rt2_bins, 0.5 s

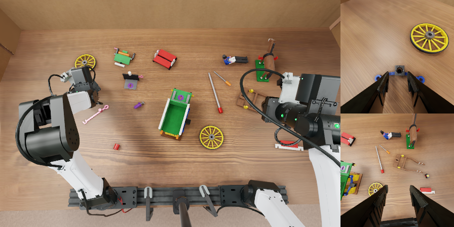R 267 -284 236, 52 -7 -85, -13 -99 0, 47. L 447 405 21, 51 49 -71, 69 -72 -1, 39. Camera 59 26 791, 32 0 -95, -2 -100 0

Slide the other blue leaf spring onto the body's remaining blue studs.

0 128 128 128 128 128 128 123 129 128 128 128 128 128 149
